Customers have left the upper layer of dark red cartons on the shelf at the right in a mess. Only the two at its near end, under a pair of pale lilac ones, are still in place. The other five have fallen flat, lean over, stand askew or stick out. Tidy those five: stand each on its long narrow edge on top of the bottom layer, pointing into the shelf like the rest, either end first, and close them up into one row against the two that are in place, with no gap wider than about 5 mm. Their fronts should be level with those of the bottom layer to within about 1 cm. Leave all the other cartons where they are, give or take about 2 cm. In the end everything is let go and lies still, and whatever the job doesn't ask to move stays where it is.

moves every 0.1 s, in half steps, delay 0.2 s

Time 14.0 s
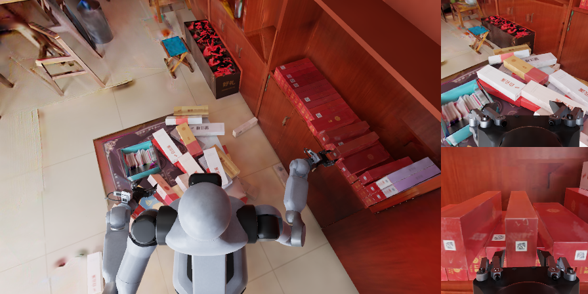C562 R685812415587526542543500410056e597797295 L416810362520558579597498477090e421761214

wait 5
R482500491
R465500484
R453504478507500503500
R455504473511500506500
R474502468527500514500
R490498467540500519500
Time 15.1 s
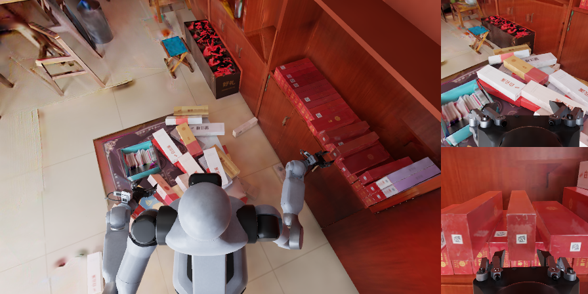C562 R678812412587526542543503410056e594799291 L416810362520558579597498477090e421761214

R506498464542502519500
R509498468544502519500
R513498471544502521506
R515500471542500521506
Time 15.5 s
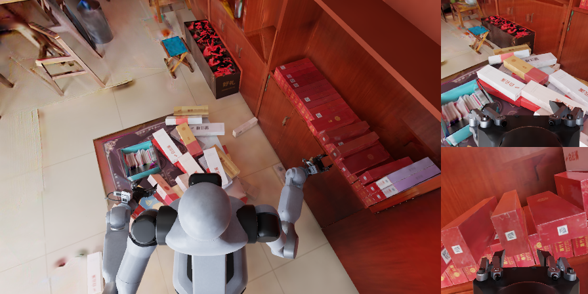C562 R676812406583524550541533415056e587801282 L416810362520558579597498477090e421761214

R517498471542502521507
R517500469542502521500
R515498471544502521505
R519500468544502521500
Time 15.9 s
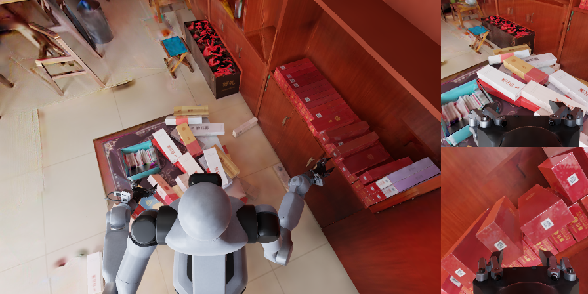C562 R678812402580519557534565431063e580803277 L416810362520558579597498477090e421761214

R517504469542502521500e484500478
R518504466542504519500e492496477
R517502471540502519505
R517506471540502521505
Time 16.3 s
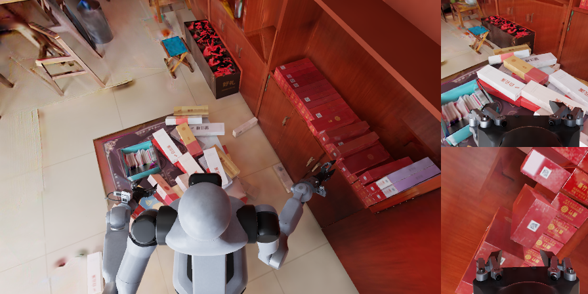C562 R681811398577511562521588458066e573805274 L416810362520558579597498477090e421761214

R517504469542502521500
R517504469544502521500e490500492
R514504475531502515500e507494483
R509506482516502507500
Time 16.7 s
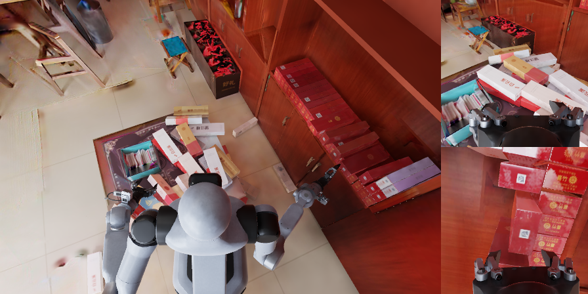C562 R683811393576503565506599488070e569805274 L416810362520558579597498477090e421761214

R503502491509500505500
R501504494e505498493
R501500496e507496493
hold
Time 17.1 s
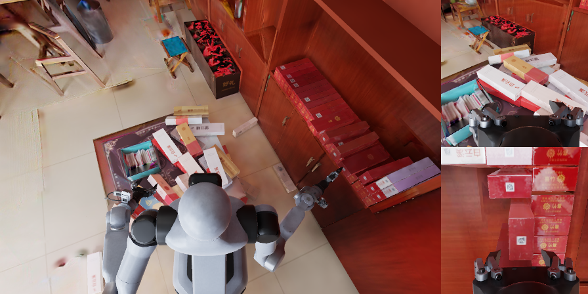C562 R685811390576500564500600500070e569805272 L416810362520558579597498477090e421761214

hold
hold
hold
hold
hold
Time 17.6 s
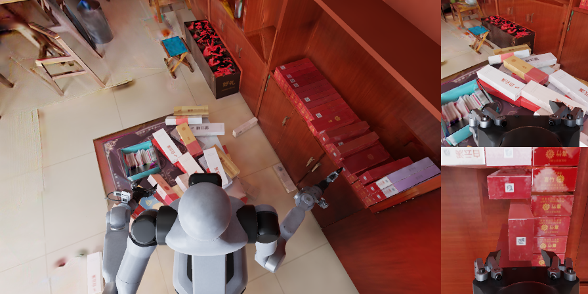C562 R685811390576500564500600500070e570805272 L416810362520558579597498477090e421761214

hold
R520500509
R539500515
R531498513
R526502510e535492504
R526504512e540490505
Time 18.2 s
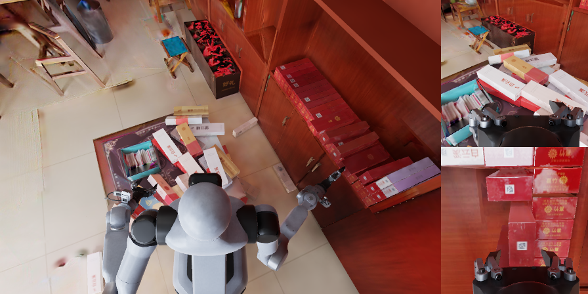C562 R689811392576499564501600500070e574804274 L416810362520558579597498477090e421761214

R527502514498502498500
R516508509
R512502510
R514502508e521494502
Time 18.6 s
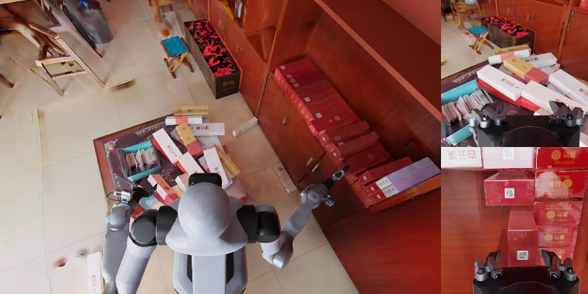C562 R694811393577499563501600500070e579803275 L416810362520558579597498477090e421761214

R509500506e520492499
R501502504498498500461
R498506500498498500461
R500502500500500500472
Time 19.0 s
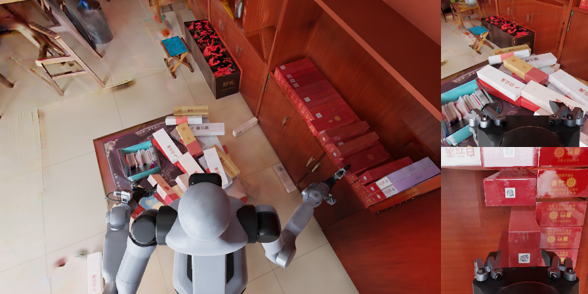C562 R696811395577499563501600501065e582802276 L416810362520558579597498477090e421761214

R500500502500500500485
R498500502500500500486
R498500502500500500486
R500490502
R500478502
R500480500
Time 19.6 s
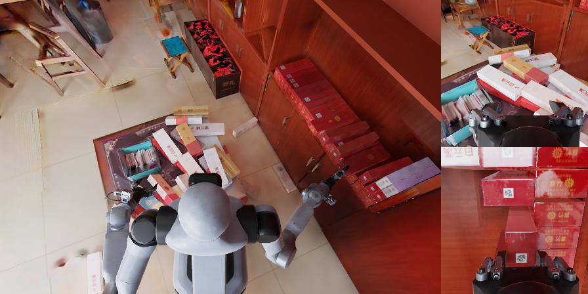C562 R696811394577500564500600500047e582802276 L416810362520558579597498477090e421761214

R502486498
R504490497
R504490499
R504490499
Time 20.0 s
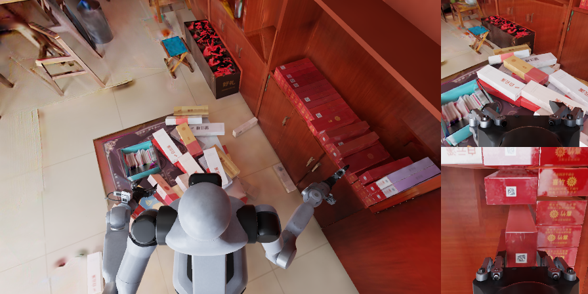C562 R696810395577501564500600499047e582802275 L416810362520558579597498477090e421761214

R502490500
R500492500
hold
hold
hold
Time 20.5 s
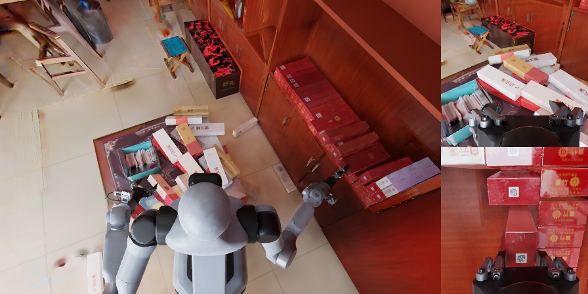C562 R696809395577500564500600500047e583802275 L416810362520558579597498477090e421761214

R504492499484500493490
R508484499471500485490
R511480502467498484490
R509488506465498486490
R511490504465500484490
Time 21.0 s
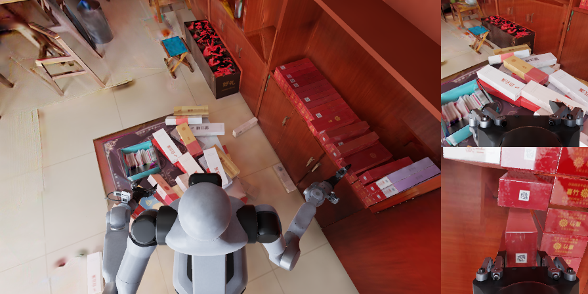C562 R698807394577503563507599486047e587799273 L416810362520558579597498477090e421761214

R509488505465500484490
R511492504465498486490
R511492504467498484490
R513494502465500484490
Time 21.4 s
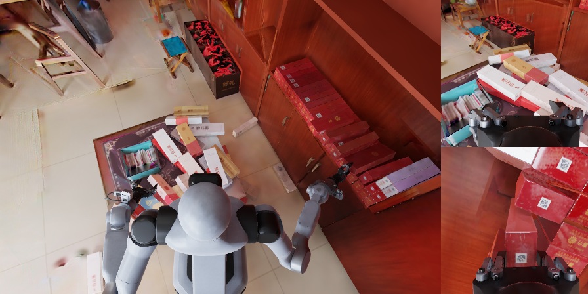C562 R701805395578511561518590461047e597793269 L416810362520558579597498477090e421761214

R510498500465500486490
R513496502465500484490e535472502
R513500502465500484490e533472504
R512502500465500486490
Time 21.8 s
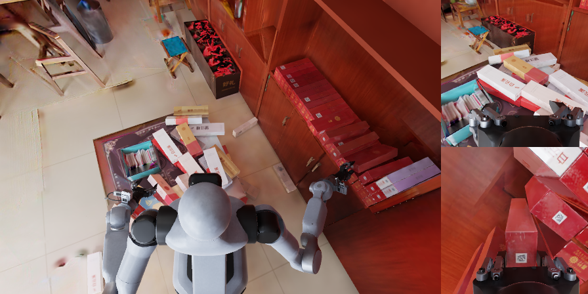C562 R704803395580517558528575439047e607786268 L416810362520558579597498477090e421761214

R514504498465500484490
R514506498465500484490
R516510497463500484490
R517510495465500484490
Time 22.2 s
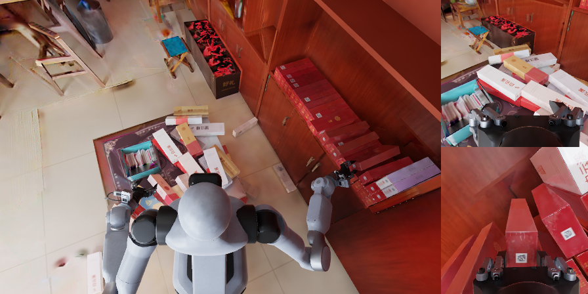C562 R706802395582522553536553423047e614779270 L416810362520558579597498477090e421761214

R517510495465502484490
R517512493463502484490
R518508497465500484490
R519508493467502484490e518482521
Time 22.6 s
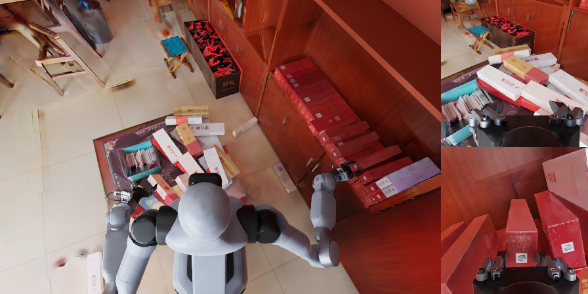C562 R709804395585525547541526413047e621772273 L416810362520558579597498477090e421761214

R522510486465504484490e514486522
R519508478478506490490
R516504475493508493490
R512508478497506496490
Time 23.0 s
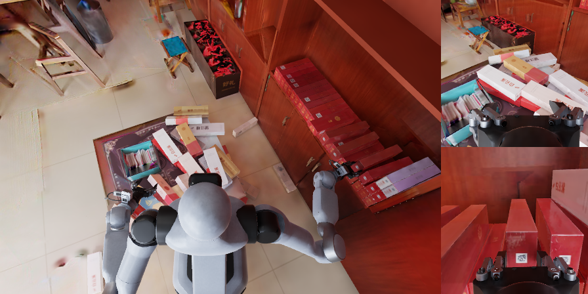C562 R712805394588526541542501409047e625767276 L416810362520558579597498477090e421761214

R510510478497506496490
R510508478497506496490
R509508480498506498490
R509506480498506498490
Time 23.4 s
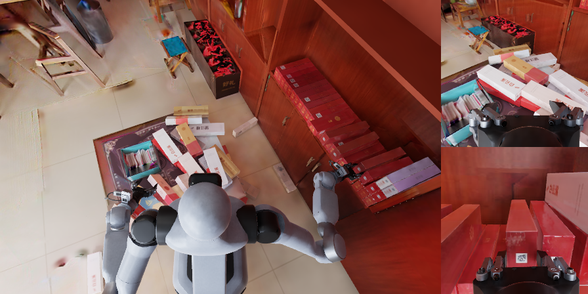C562 R714805391589524538539497408047e626767276 L416810362520558579597498477090e421761214

R509506482
R507508484
R506508487
R506508489503502504490
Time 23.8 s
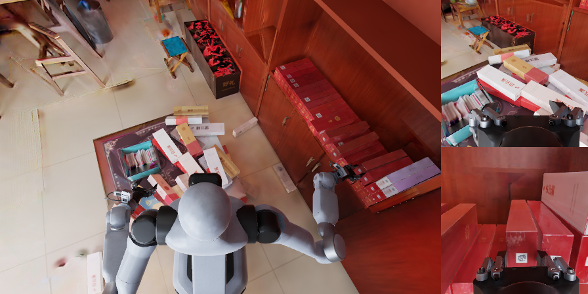C562 R715805389590524536538496408047e625767276 L416810362520558579597498477090e421761214

R506512489506502509490
R504510489503504508514
R500512490499504504506
R500512490
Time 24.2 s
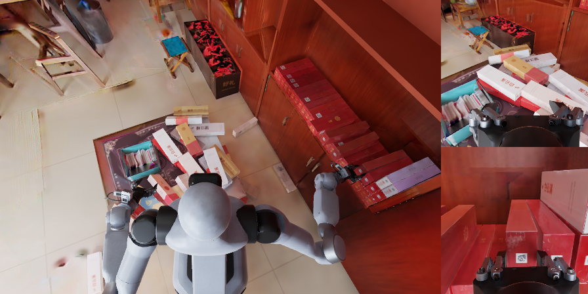C562 R716805389590525537538500407048e625767275 L416810362520558579597498477090e421761214

R500512490
R501512492
R503512491
R501510494
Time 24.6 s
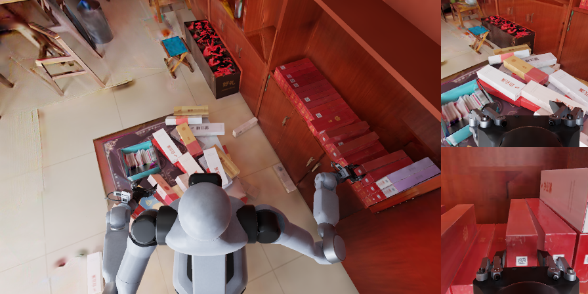C562 R715806389590526536537500407053e625767275 L416810362520558579597498477090e421761214

R501506494
R501504496
R502504498
R502502498
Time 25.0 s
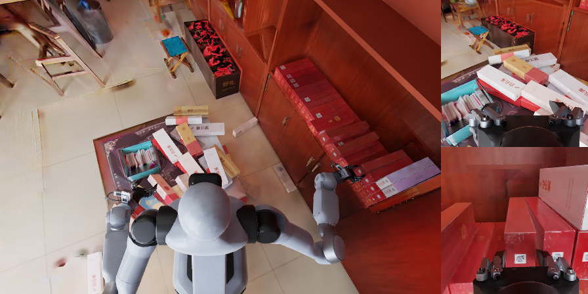C562 R716807388590526535537500407053e625768275 L416810362520558579597498477090e421761214

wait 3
R484500491
R467500484
R457500485502498498507
R457496487502498498507
R433496489500498500506
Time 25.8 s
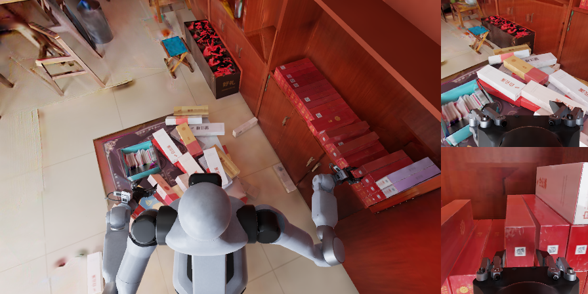C562 R712807385590527535536499407054e624768272 L416810362520558579597498477090e421761214

R410492494502496500500
R400496522502492500505
R400500544502492500500e482530513
R413494572502492500507e485540543
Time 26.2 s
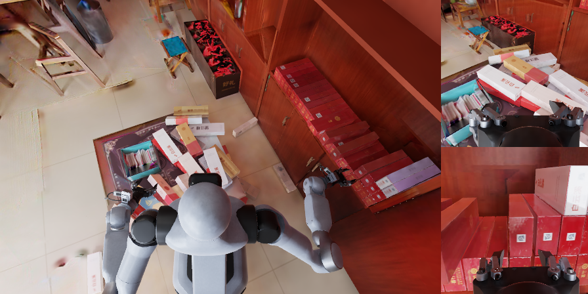C562 R698807382590526535536499407060e621770268 L416810362520558579597498477090e421761214

R426498588502492502505
R438492596504492499507
R441496594502494500505
R456498571
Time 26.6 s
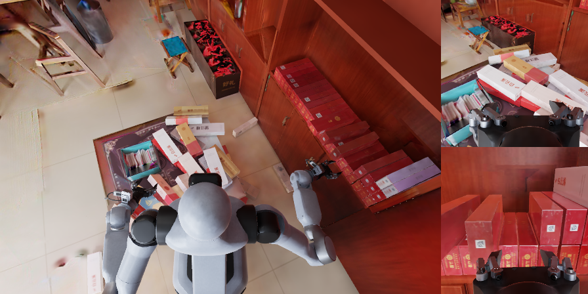C562 R682807396588526539541499409067e619776276 L416810362520558579597498477090e421761214

R472496552502496500500
R488498524e487516517
R495496509e490510504
R501496504
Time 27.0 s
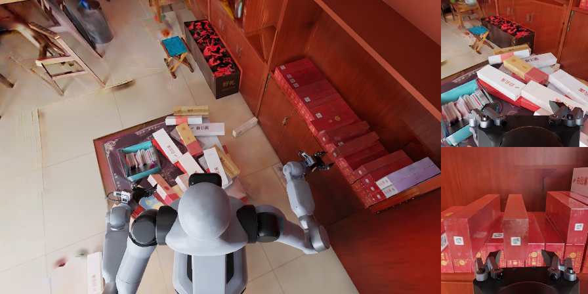C562 R674808408587526541543500410071e617781286 L416810362520558579597498477090e421761214

R501494504
R501494504
R499494504
R501494504
R501494504
R500496502
hold
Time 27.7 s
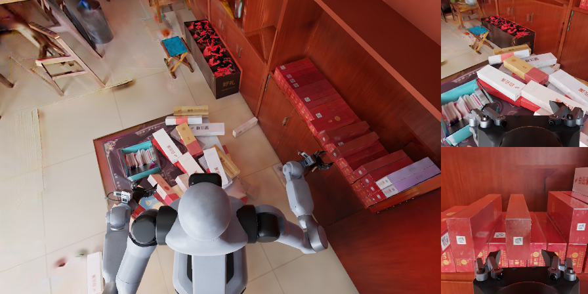C562 R674808408587526542543500410071e616782287 L416810362520558579597498477090e421761214

hold
R520498513
R536498522
R531500515
R526504510
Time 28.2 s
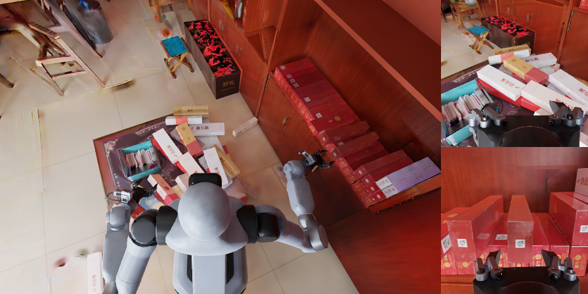C562 R676807411587525542544500410071e616782288 L416810362520558579597498477090e421761214

R526506510
R526504510
R517504505
R513504504
